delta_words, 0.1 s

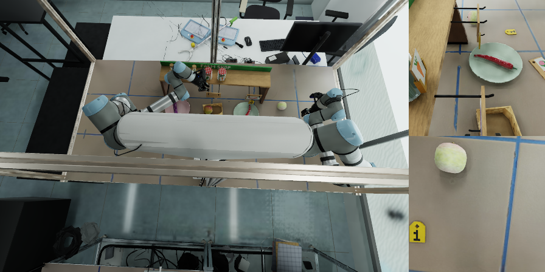R 788 1314 558, -4 100 -5, 100 4 6, 88. L 15 1251 767, 64 76 -5, -7 -1 -100, 30. Camera 1540, -1 96 29, 100 1 0

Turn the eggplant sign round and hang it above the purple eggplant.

L left 46 down 54 near 2 tipaway 1 open 1
